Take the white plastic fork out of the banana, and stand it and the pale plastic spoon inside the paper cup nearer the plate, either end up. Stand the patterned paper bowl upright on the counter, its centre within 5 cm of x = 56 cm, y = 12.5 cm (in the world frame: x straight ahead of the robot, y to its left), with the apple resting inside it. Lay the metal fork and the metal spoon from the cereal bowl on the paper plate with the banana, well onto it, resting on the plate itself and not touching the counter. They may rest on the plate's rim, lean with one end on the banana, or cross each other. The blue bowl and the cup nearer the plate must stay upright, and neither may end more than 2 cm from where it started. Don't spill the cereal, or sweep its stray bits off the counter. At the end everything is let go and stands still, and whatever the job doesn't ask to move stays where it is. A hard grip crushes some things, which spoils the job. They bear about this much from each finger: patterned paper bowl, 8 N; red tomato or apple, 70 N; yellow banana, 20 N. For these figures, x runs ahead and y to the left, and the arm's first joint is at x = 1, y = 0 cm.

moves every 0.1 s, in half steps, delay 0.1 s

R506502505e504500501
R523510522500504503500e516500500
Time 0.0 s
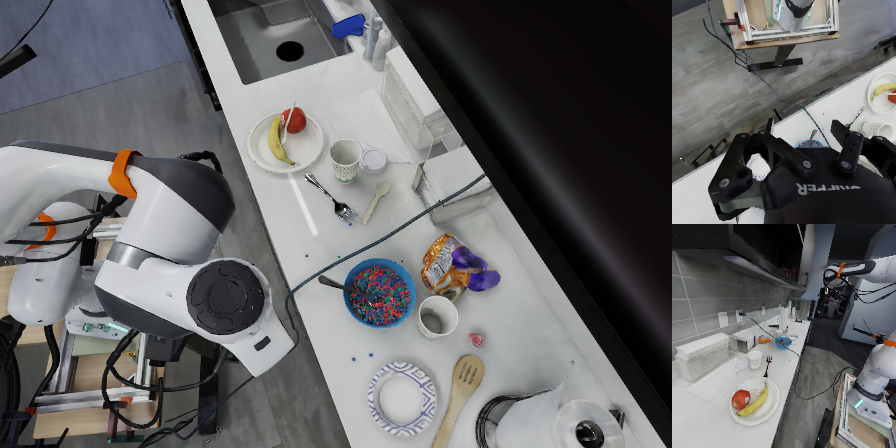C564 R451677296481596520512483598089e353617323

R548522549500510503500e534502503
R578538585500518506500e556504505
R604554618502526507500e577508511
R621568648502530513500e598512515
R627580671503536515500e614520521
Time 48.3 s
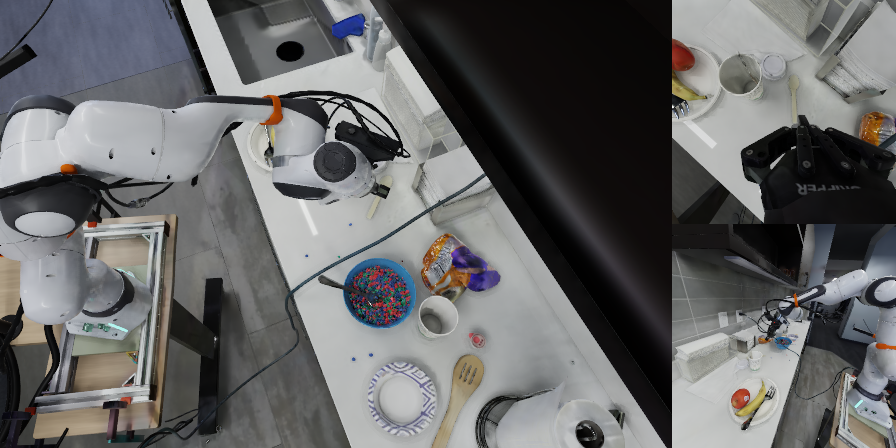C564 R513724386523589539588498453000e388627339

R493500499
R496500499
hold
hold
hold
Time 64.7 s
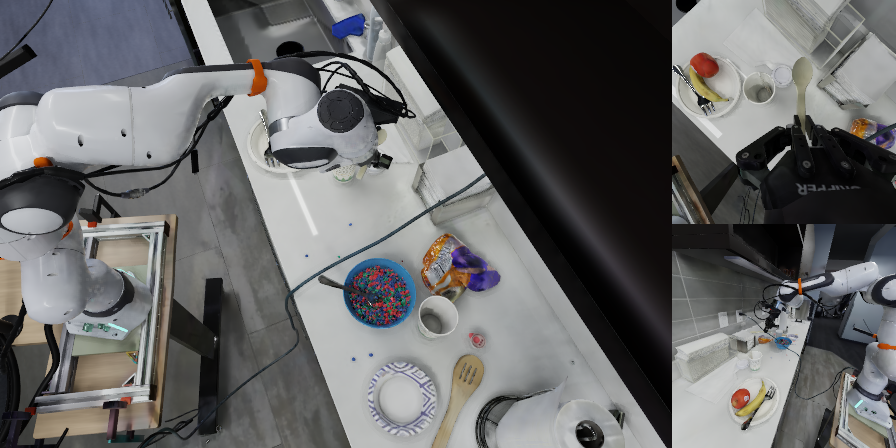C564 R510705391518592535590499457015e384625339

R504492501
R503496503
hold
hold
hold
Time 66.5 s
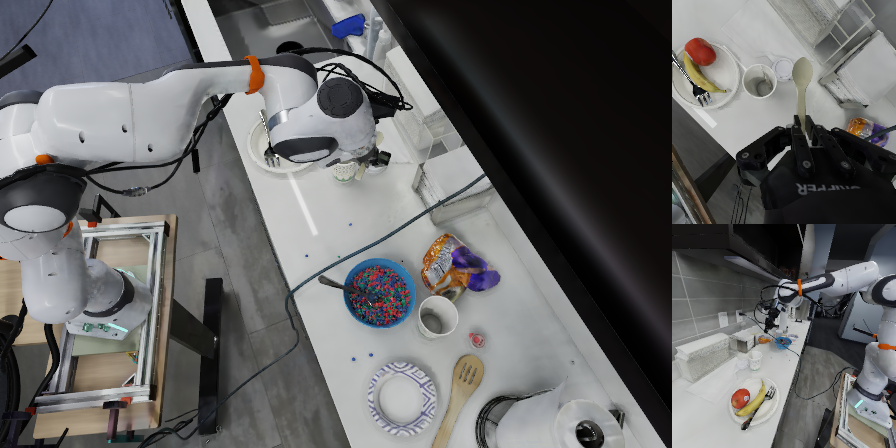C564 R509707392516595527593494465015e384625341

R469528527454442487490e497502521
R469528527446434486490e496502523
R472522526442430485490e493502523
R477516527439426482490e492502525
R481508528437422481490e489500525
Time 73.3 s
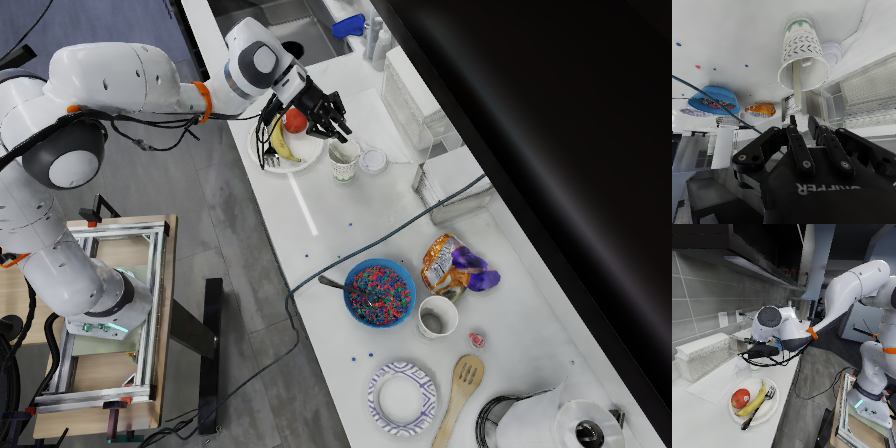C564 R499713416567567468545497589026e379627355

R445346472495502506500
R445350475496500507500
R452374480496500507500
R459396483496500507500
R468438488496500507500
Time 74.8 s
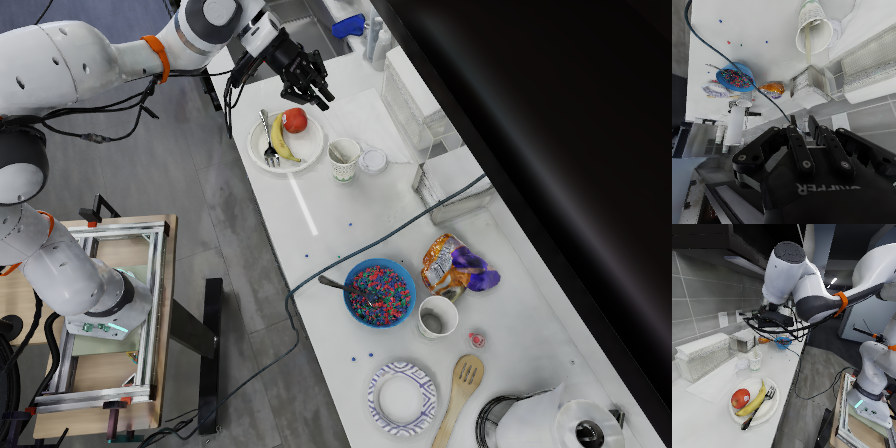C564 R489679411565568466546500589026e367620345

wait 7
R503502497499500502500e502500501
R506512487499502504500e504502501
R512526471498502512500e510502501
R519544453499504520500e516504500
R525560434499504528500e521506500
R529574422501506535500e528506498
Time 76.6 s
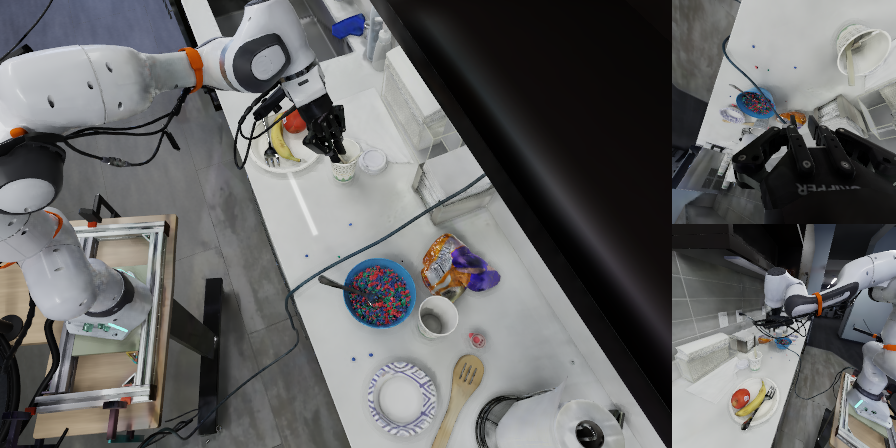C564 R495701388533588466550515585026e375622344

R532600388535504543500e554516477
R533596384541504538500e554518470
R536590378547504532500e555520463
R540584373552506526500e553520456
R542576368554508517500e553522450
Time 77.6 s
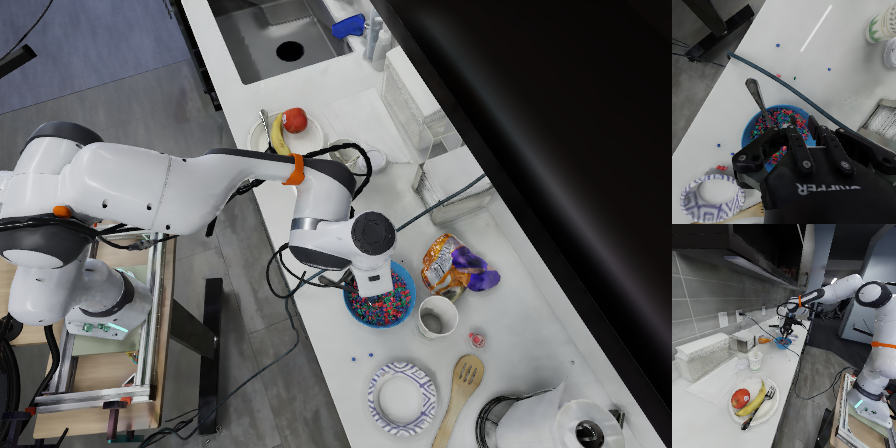C564 R506732336500596527556478580026e393629327

R545534320542526470500e525526424
R539530315537528466500e518526423
R530526310528530464500e511524425
R523524309522532461500e506524429
R515522310516534463500e500522432
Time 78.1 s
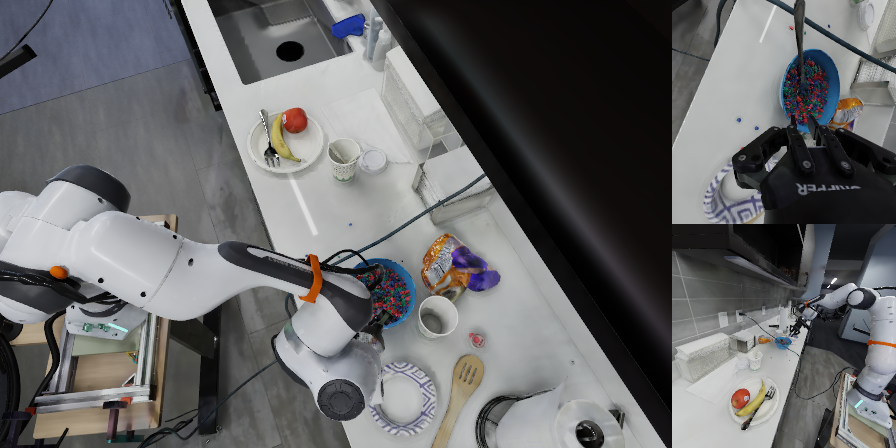C564 R513738302525582552559445559026e397634312

R504520317511534465500e496520436
R496518326506532468500e494518442
R490516342503530471500e493516449
R486516359501528477500e491514458
R485516382497524482500e492512467
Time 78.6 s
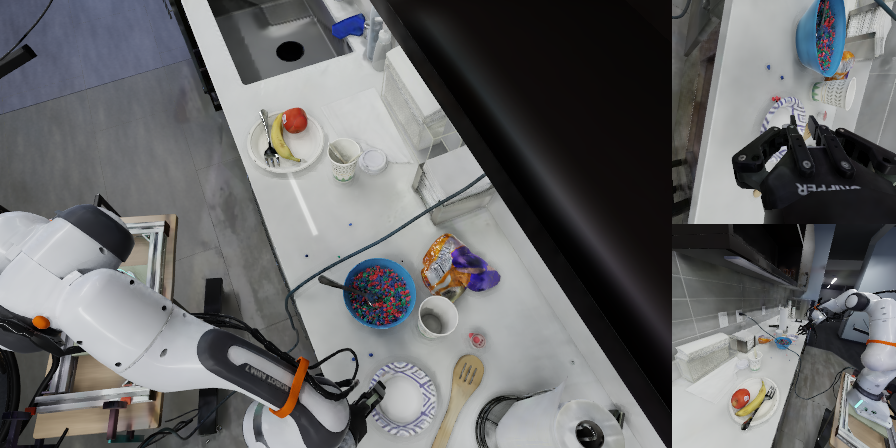C564 R513740269552568551554427542026e396638300

R486514409498520487500e494508476
R489512438495516493500e496504486
R493510465497510497500e497502495
R496510480496508502500
R496510486497506503500
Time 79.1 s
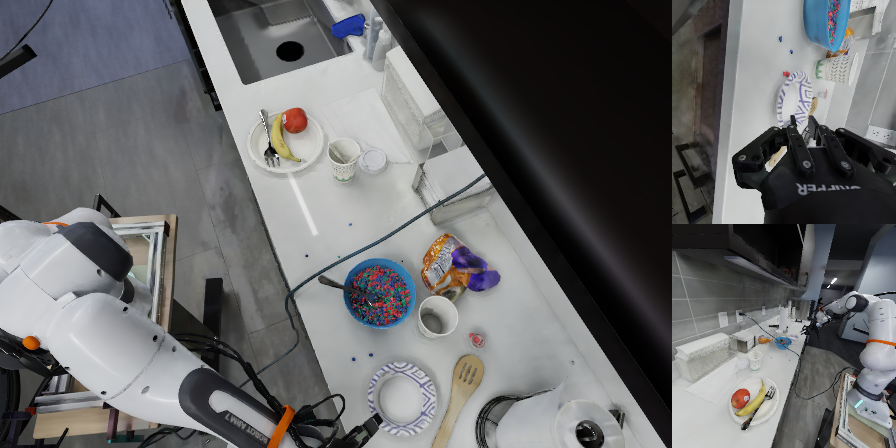C564 R512741256562563547550422537026e395639295

R495510488497506503500
R495510488497506503500
R493512489497506503500
R494510492497506503500
R494508495
R494504500
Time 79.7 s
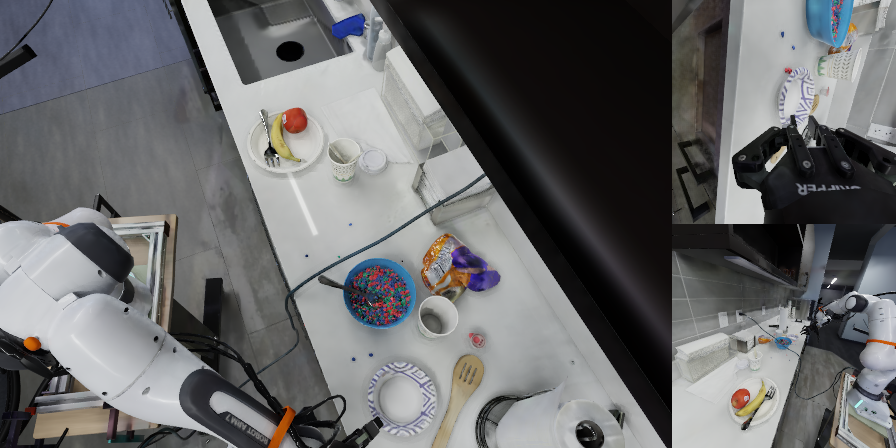C564 R512741254563563545551423537026e395640295

R495502503
R495500506
R496498505
R496496505
R496494502
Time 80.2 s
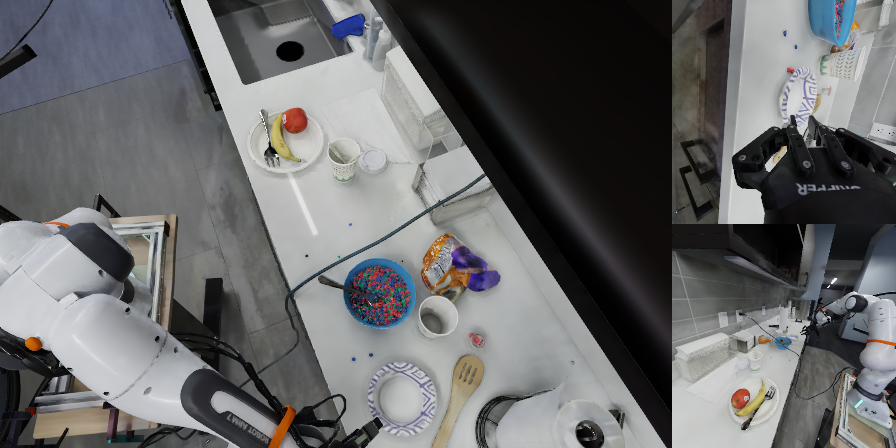C564 R512743254563564544552423537026e395640295

R496494502
R496494502
R496494502
R497496500
hold
hold
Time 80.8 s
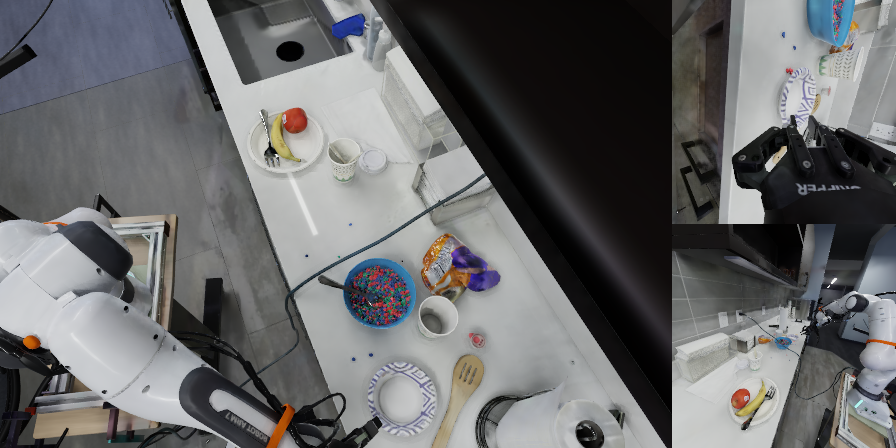C564 R511742254563564544552423537026e395639295

hold
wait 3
R503524505500498500495
R507548511500498500495
R513570516
R520582517
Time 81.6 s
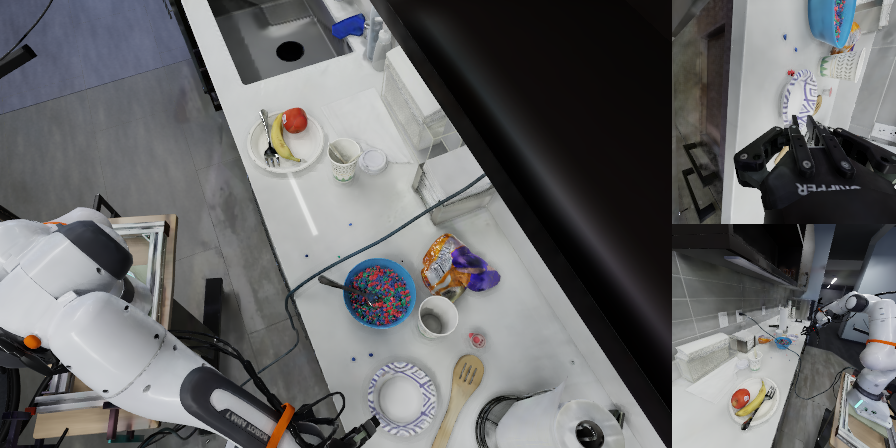C564 R511744255563564544553423536021e395639295

R521570513
R529558512
R533544510
R540532508497498495500
R537522503497498495500
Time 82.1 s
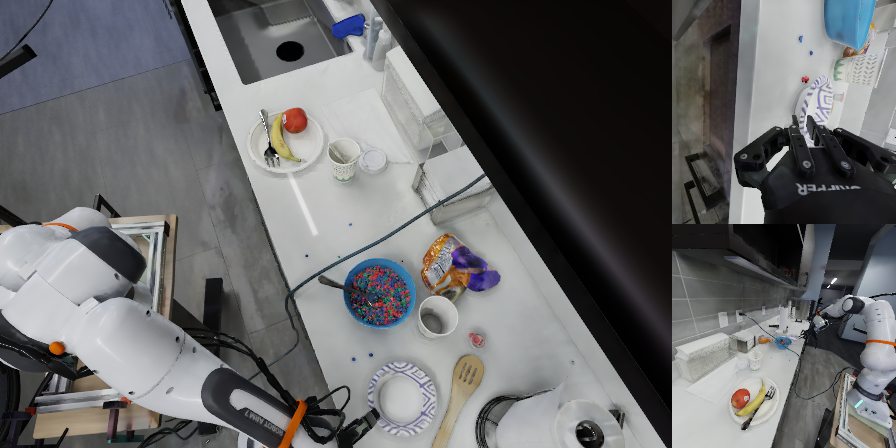C564 R512755259561565544555424535021e399643295

R537520500498498493500
R535520499498496493500
R534522497498496493500
R534524497498496493500
R537522500498498493500
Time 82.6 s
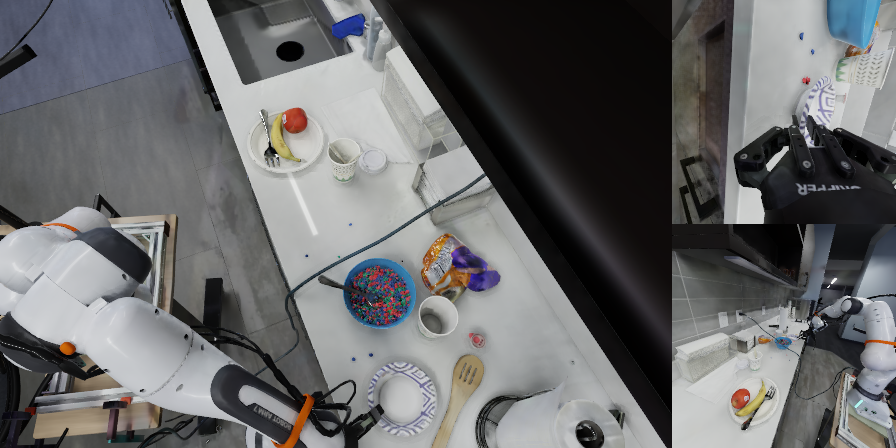C564 R515757261562565544555424536021e401645295

R537520503498498493500
R536516501497498495500
R531512498497496495500
R526510494500496494500
R523510491500498494500
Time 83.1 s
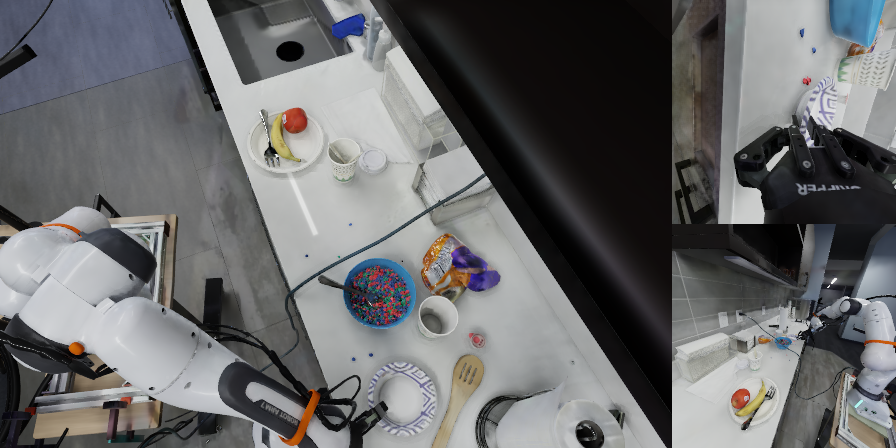C564 R517758263562565544555424536021e402646295

R521510491
R519510490
R518508491
R512506495
R508504497
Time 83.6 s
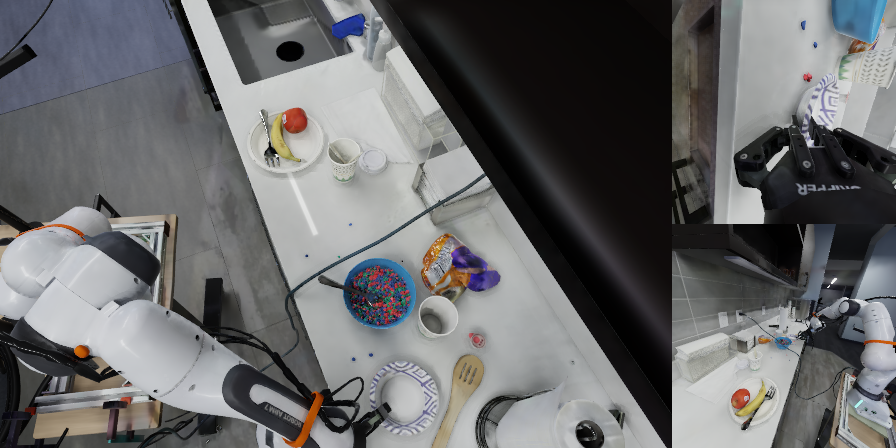C564 R519759262562565544553424536021e403648294

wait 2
R496502502
R495502503
R495502503
R495502503
R495502503
R495502503
R495502503
R495502503
R495502503500498500492
R495502503500498500492
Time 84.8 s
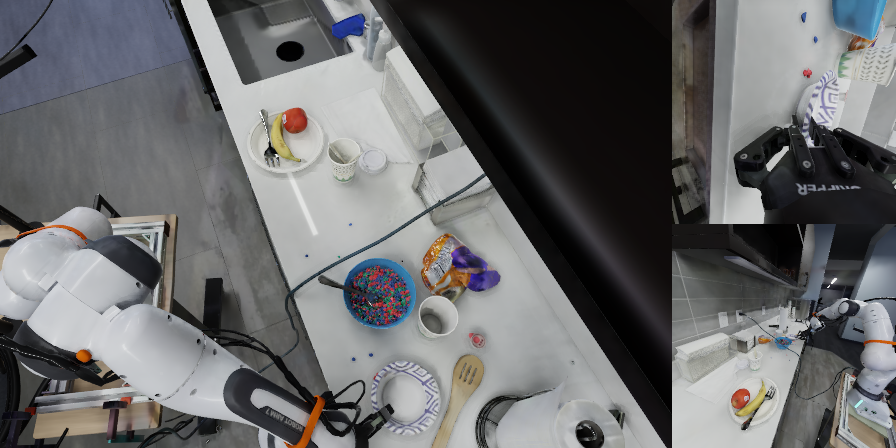C564 R520759261563564544552423537019e404649293

R495502503500498500495
R497496500
R497496500
R497496500
hold
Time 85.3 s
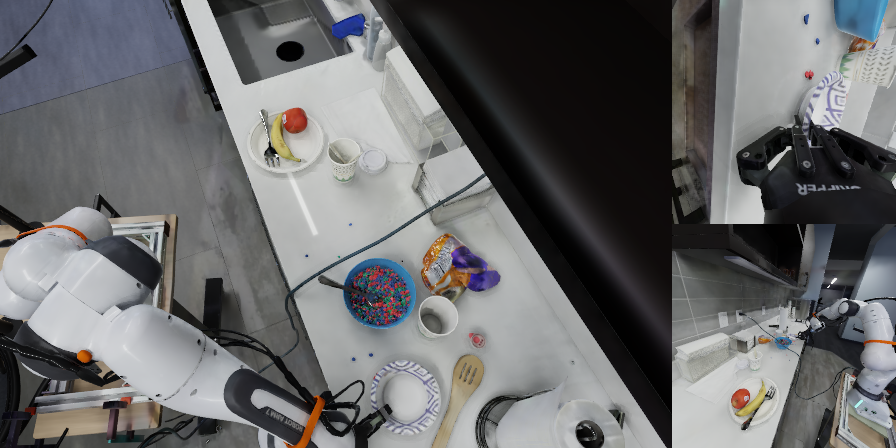C564 R520760262563564544552423537013e404649293

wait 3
R503496503
R508496506
R511488509
R515480510
R517468511
R518456510
R515436507
R512424505
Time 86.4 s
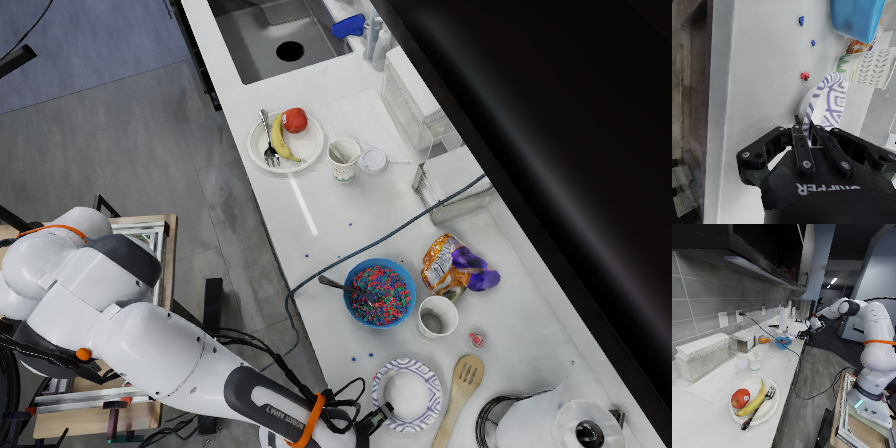C564 R521758263563563545551423538013e403648294

R507420504
R505420504500504506500
R499442504500504506500
R498464506502502507500
R495484506502502507500
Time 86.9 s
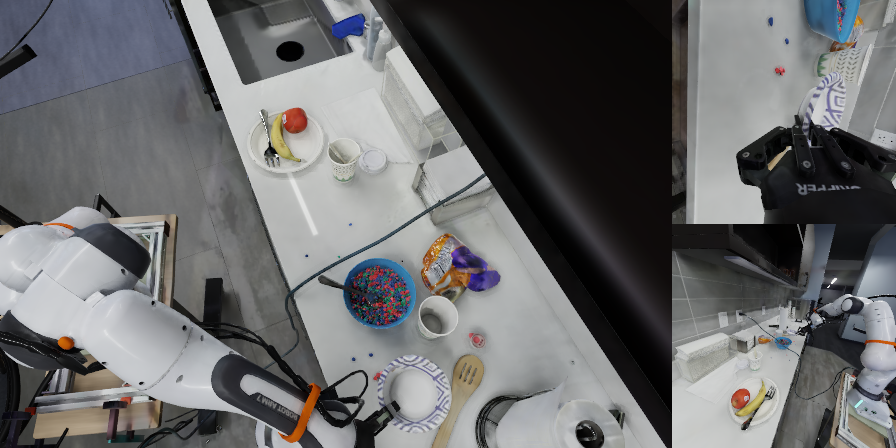C564 R523746263564563544550422538013e401644296

R495494506502502507500
R496496505500502506500
R499492504
R500490503
R500490503
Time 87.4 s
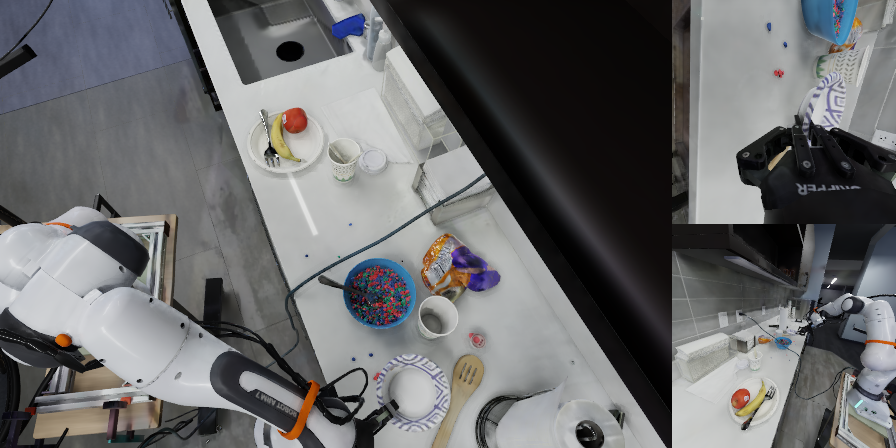C564 R522746263563564545552423538013e400643297

R500492500
hold
hold
R498504499
hold
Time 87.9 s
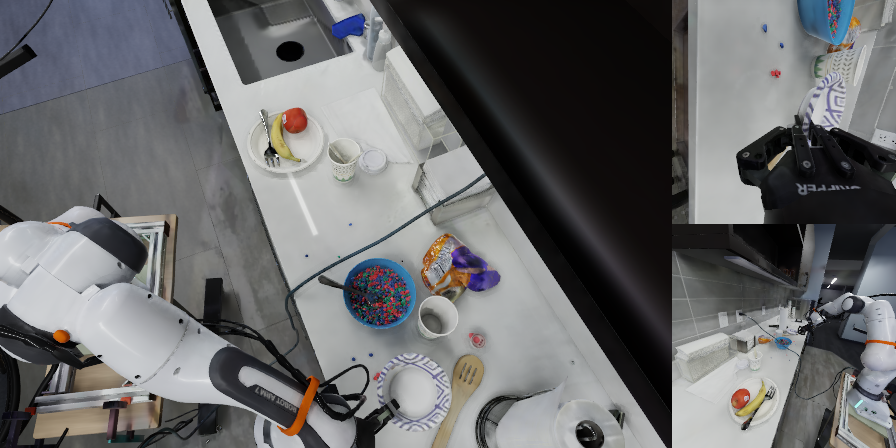C564 R522744263562564544553423537013e400642297

hold
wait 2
R487488521
R472476542501498498500
R460462563
R451452576500496497500
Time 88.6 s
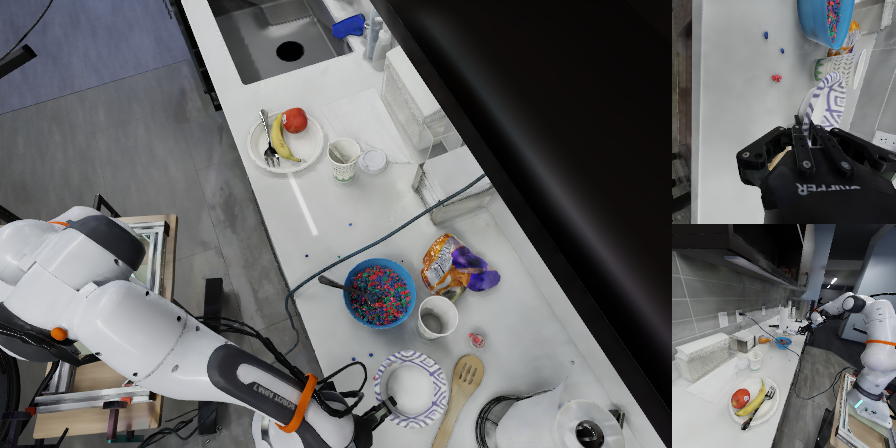C564 R520744266562565545553424537013e399640299

R452450575
R449448575498496496500
R448450574
R453456568
R452456569498498496500
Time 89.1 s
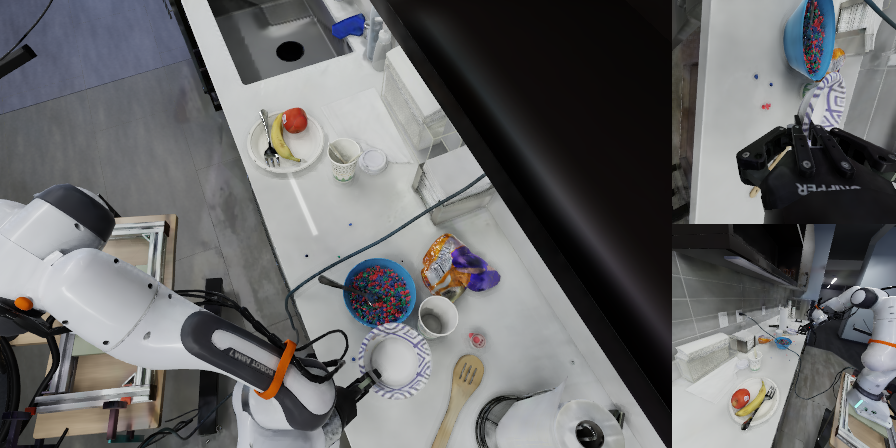C564 R512736279559565548552424538013e390631306

R452456569
R457458563497500495500
R457458569497500495500
R457458571497500495500
R460462568497500495500
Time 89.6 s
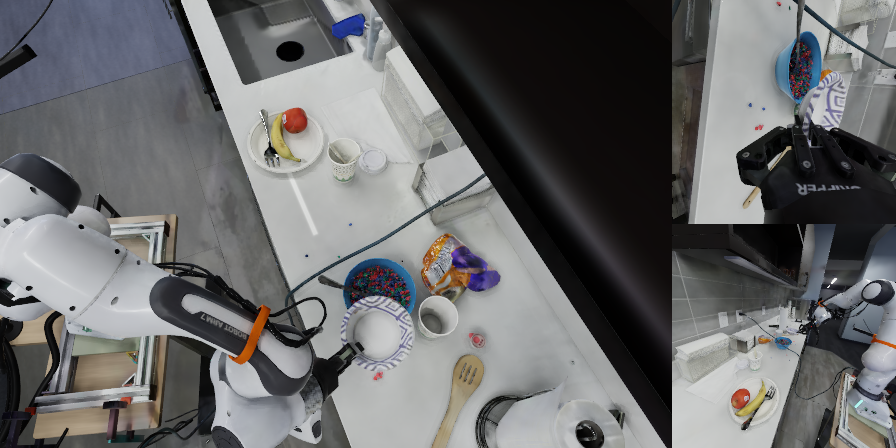C564 R503729292557565550551424540013e380624314

R460466571
R459468576497500495500
R463472571
R465476575
R465480578498502496500
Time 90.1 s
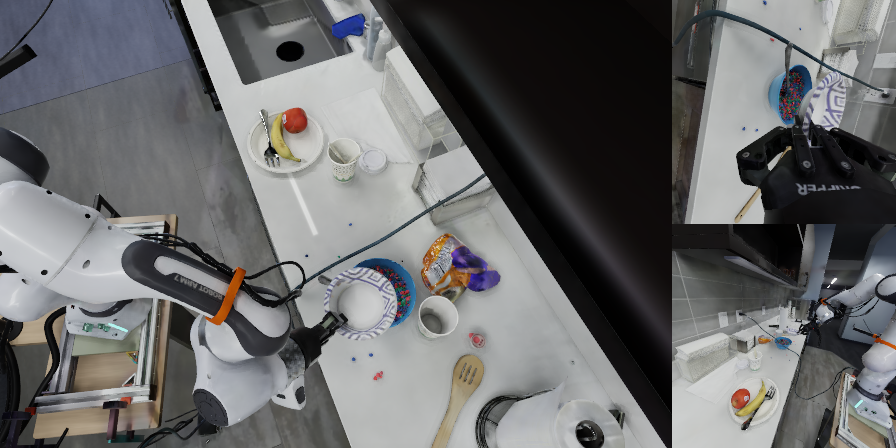C564 R495724306556565552549424542013e370620321

R469484573
R471488578498500496500
R472492579
R477494573497500495500
R479500577
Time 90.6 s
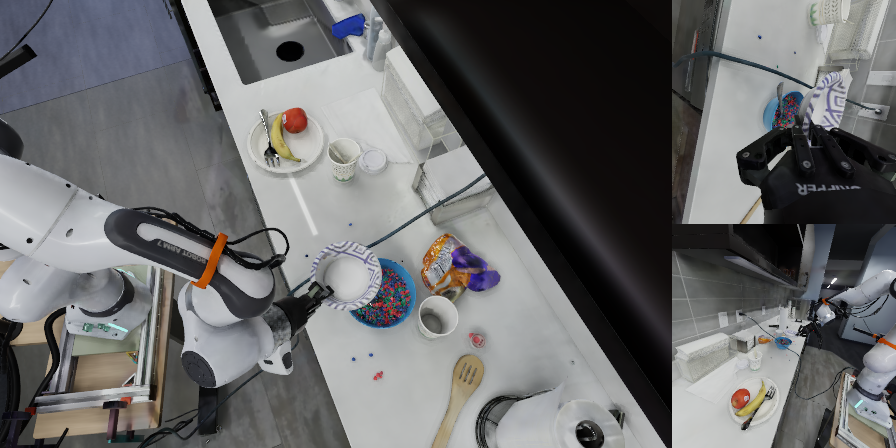C564 R488724321555564554548423543013e362617327

R479504580497500495500
R482506574497500495500
R483512575495498493500
R485516576495498493500
R489516572495498493500
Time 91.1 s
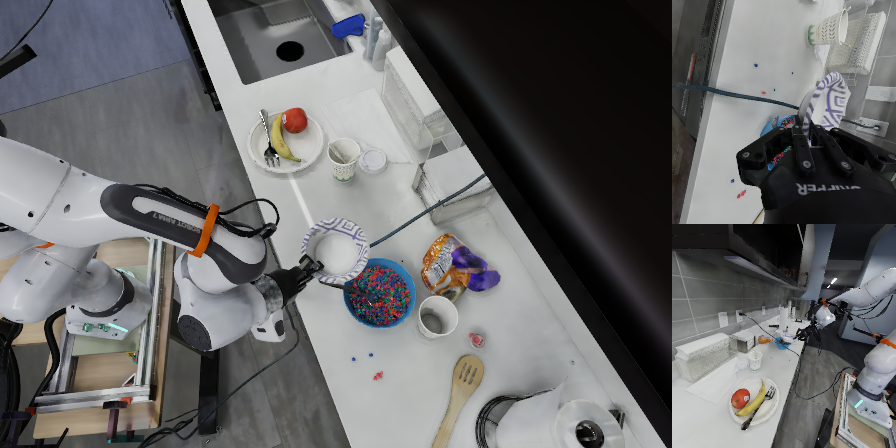C564 R482726337553564555548424543013e357617332

R489520575495498493500
R490520576495498493500
R492518572495500493500
R492520574495498493500
R491522579497498495500
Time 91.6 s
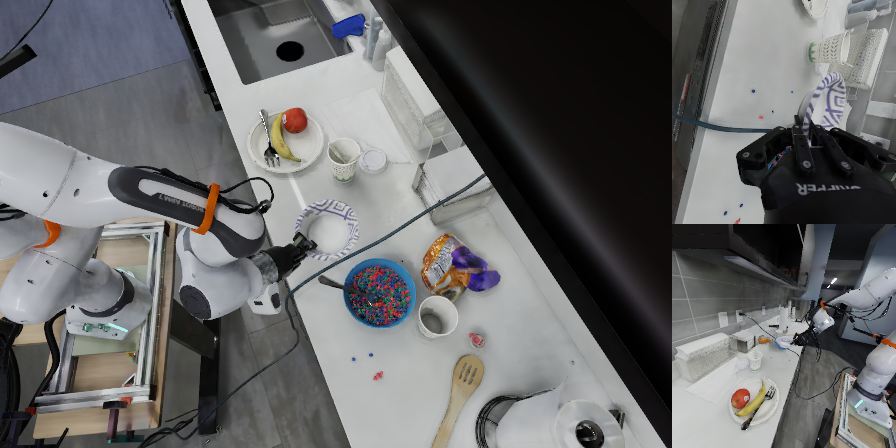C564 R478732352552564556546424545013e356617334

R493522573497498495500
R495540564497498495500
R498556558497498495500
R503566549
R509578529
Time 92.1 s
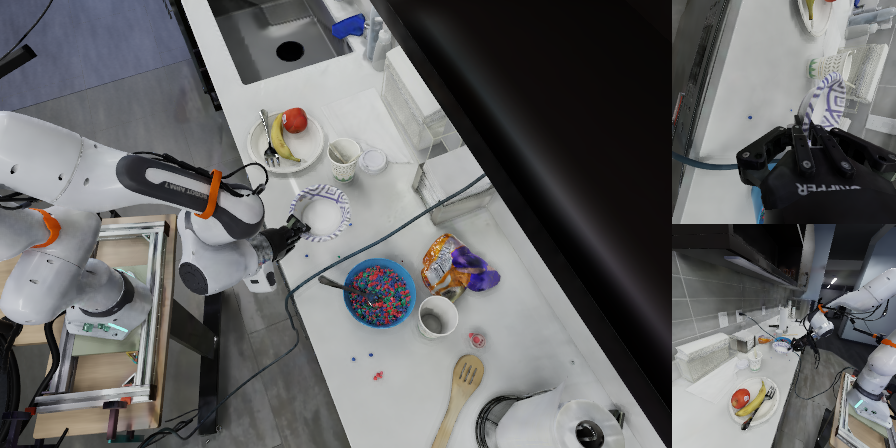C564 R474738365552564557544423546013e358617335

R517580514
R524574502
R530562499
R535550499
R537534497
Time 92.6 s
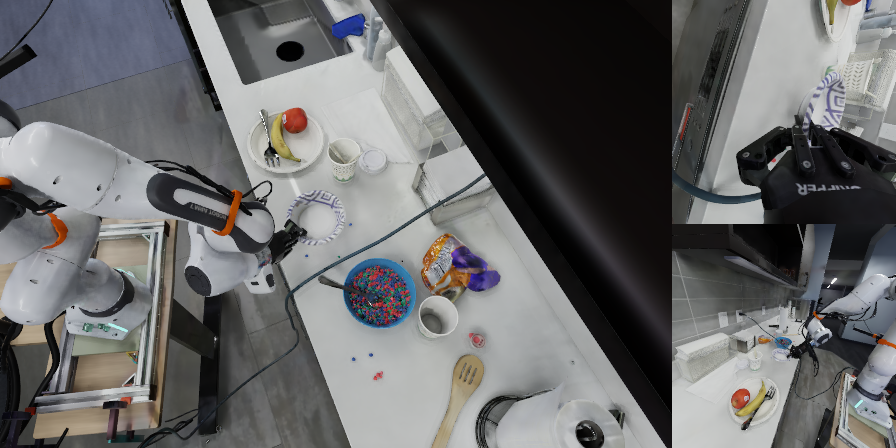C564 R471751367550564558544423547013e368619334

R537528497
R535524496
R534522497
R532522496
R531522498
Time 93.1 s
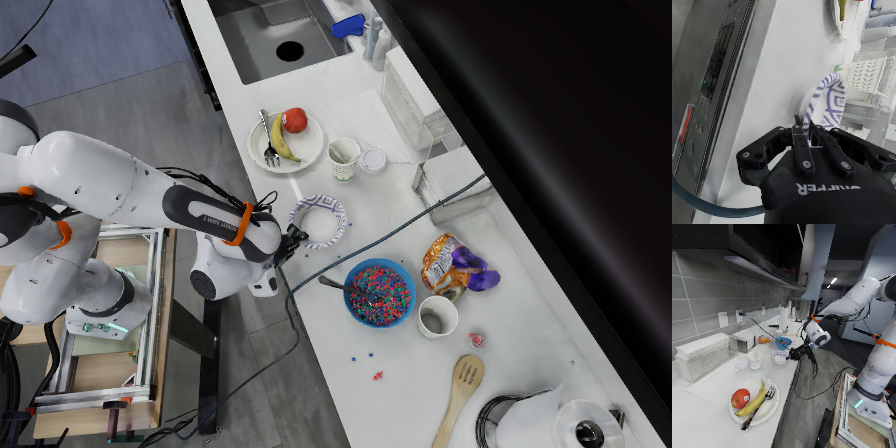C564 R472755367550564558544423547013e374620332

R531524498
R531518498
R531512498
R531508498
R531504498
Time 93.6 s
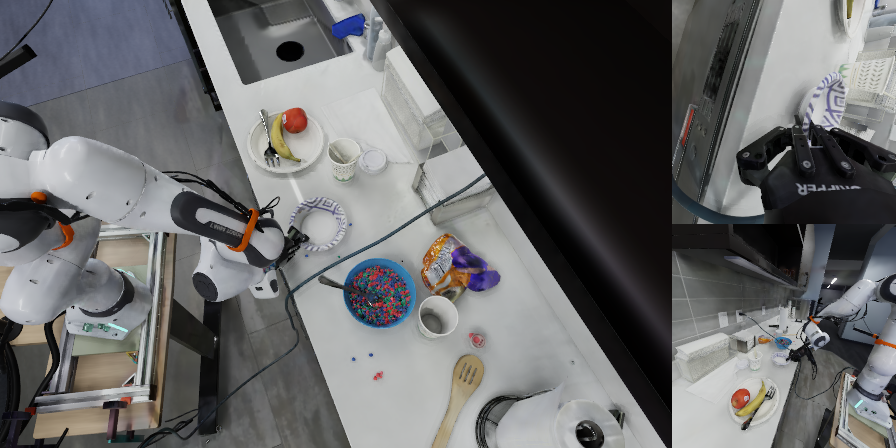C564 R472758367550565558544424547013e377621331

R530502499
R525504498
R517506499
R507504501
hold
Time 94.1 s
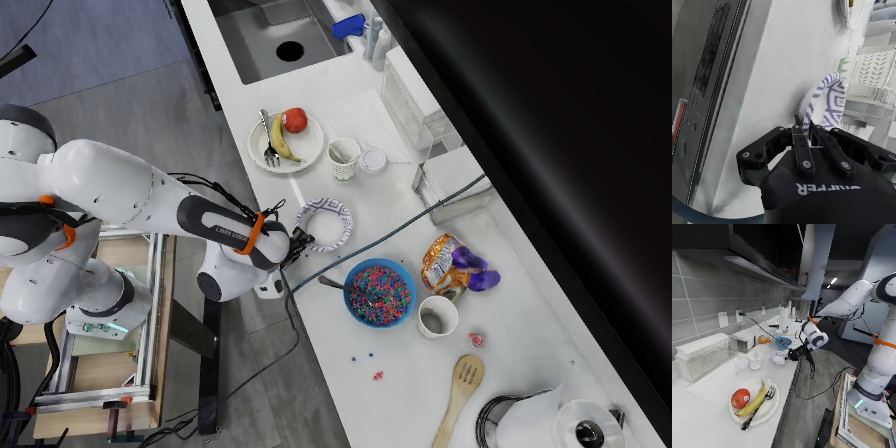C564 R475759366552564557543423547013e379622331

hold
R496496502
R496496502
R497496500
R497496500
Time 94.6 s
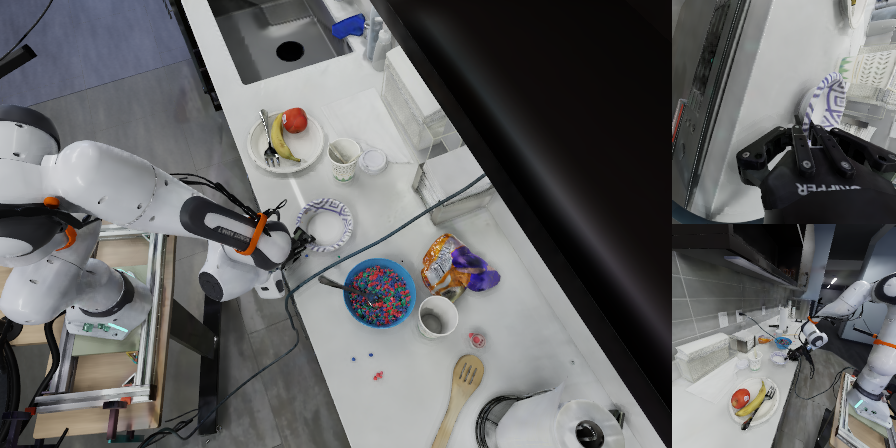C564 R476759366552564556543423547013e380622330

R498496499
R498496499
R498496499
R497496500
R496494499500500500513
R496494499500500500513
R496494499500500500510
R494496498
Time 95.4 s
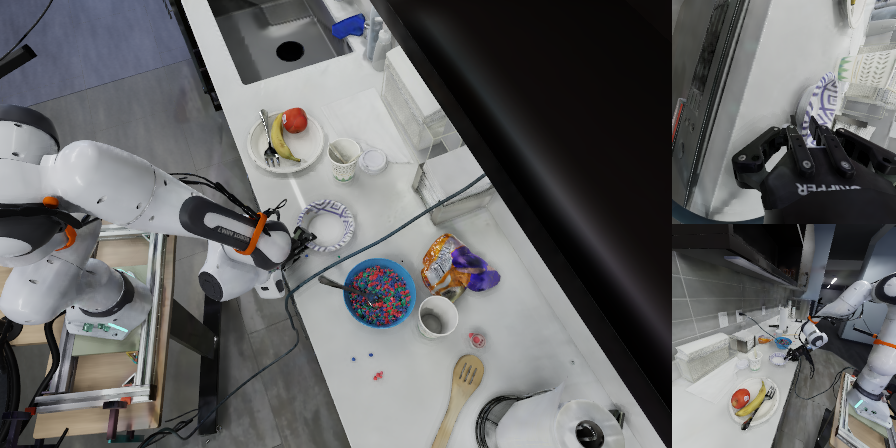C564 R476759366552564556543423547026e380622330

R485488490
R477480481
R463464469
R454452461
R453424465
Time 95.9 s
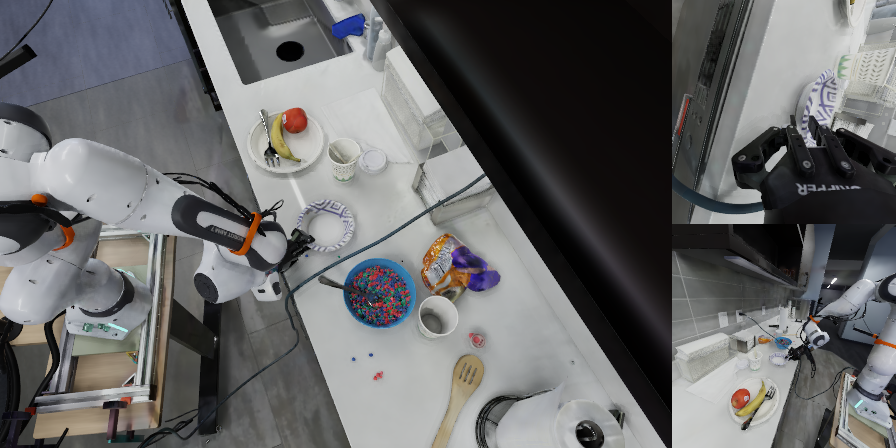C564 R474757363553565555543424548026e375621331

R455400472
R465366486504498501540
R471344497504498501540
R475352505504498501540
R474370509504498501540
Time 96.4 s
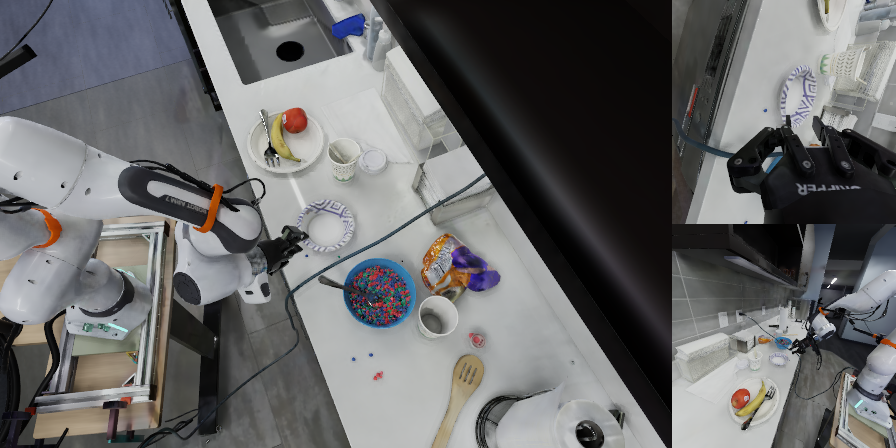C564 R472738357553565554543424548044e356617336

R472420511506498502540
R472464511507496504530
R477494509506496505520
R481508507506496508510
R487508510506496508500
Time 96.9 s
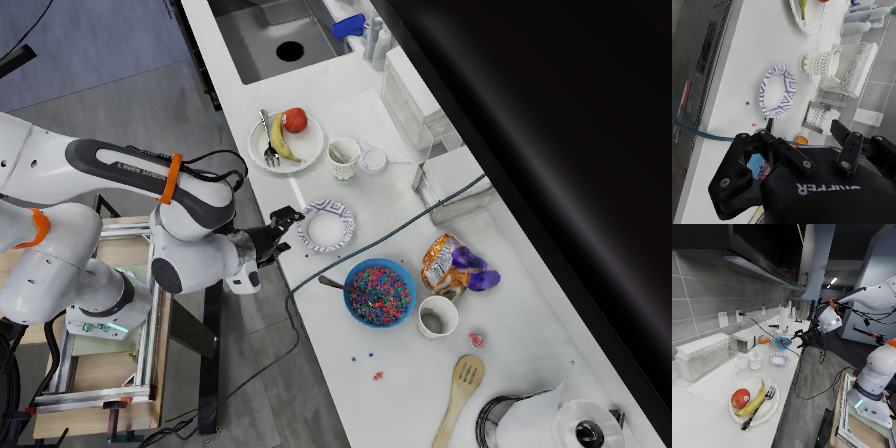C564 R470724357555564554542423548089e339618340

R488506511505494507500
R492504509505496504500
R496502507
R499502504
hold
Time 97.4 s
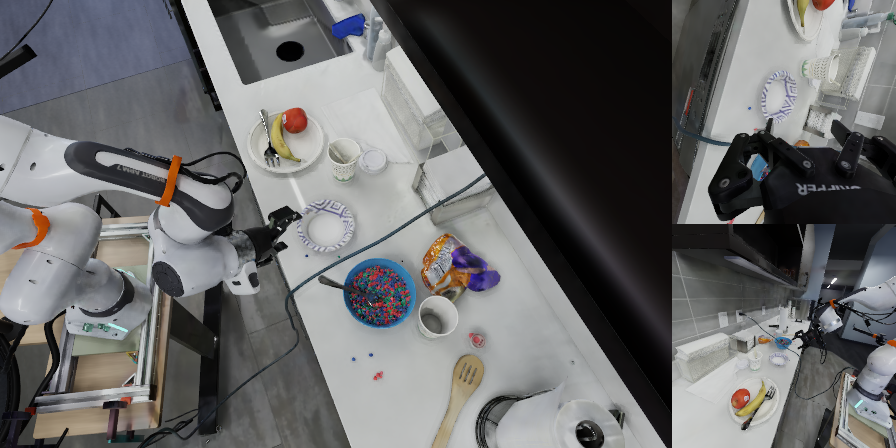C564 R468725358553564556543423547089e339618339

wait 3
R503500505500498500500e507498498
R507496522502494504500e512498495
R514488549505488507500e523496488
R523478578507482511500e537494481
R531472608507474514500e554494477
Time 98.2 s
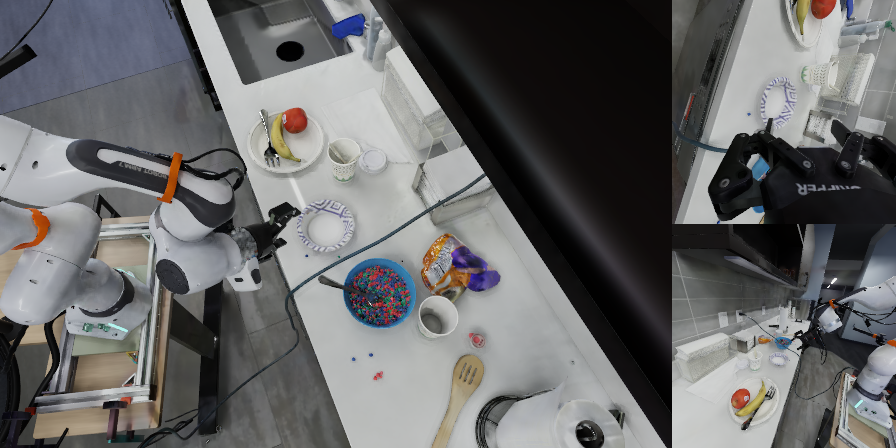C564 R467724363548565559544424548089e340618339

R535470632506470518500e573494476
R535472650503466524500e590494477
R531478663499464528500e605498482
R526486672497462531500e617504492
R520494677491462532500e628510504
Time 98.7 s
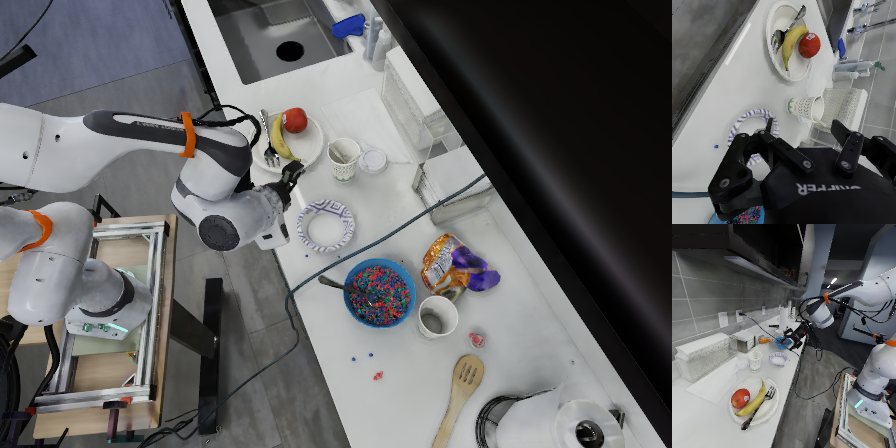C564 R468719388525569567543430557089e350617335

R515506676484462534500e633518519
R510516674476464532500e635526533
R506526668470468529500e632534549
R505534664464472524500e624542564
R501542659459476517500e614550579
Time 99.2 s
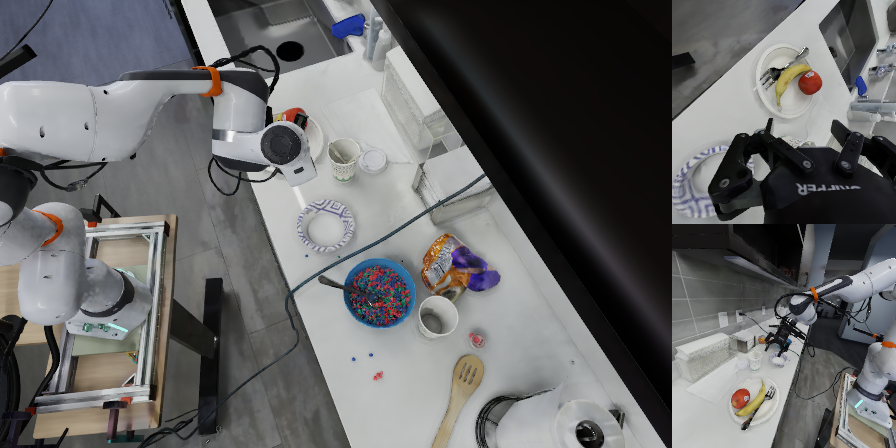C564 R465721419494582557539449577089e368619339

R500550648454480511500e600556593
R501554638452486504500e586560600
R504554627453490497500e571564605
R506550616455492491500e556566603
R509544607459494486500e543566600
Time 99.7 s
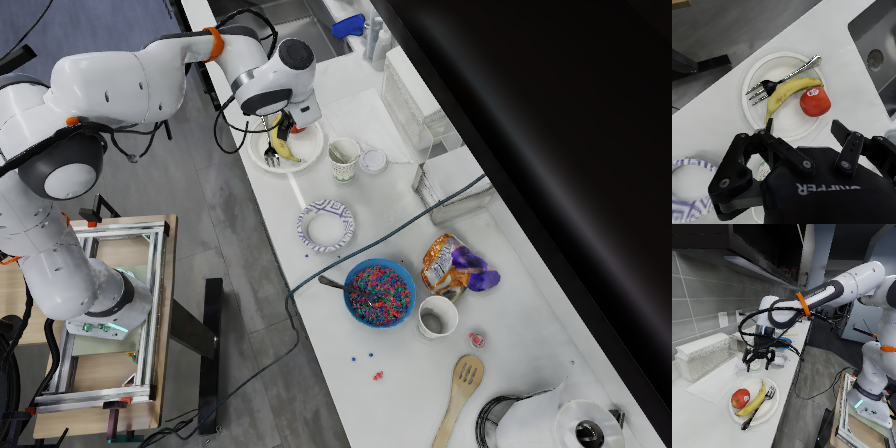C564 R461731443486595527530478593089e382628354

R509538597463498484500e532564595
R510530587470500483500e522560585
R510522574475500484500e516554574
R509516560480500486500e510544559
R509508545488500490500e509534542
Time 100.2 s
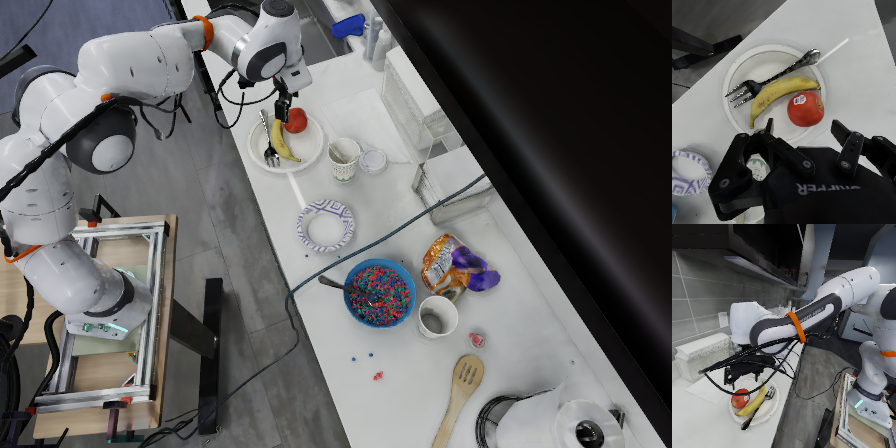C564 R460738458497600504527497596089e386636368

R511502530494500495500e509524526
R509498518
R508496512
R504494511
R501496511
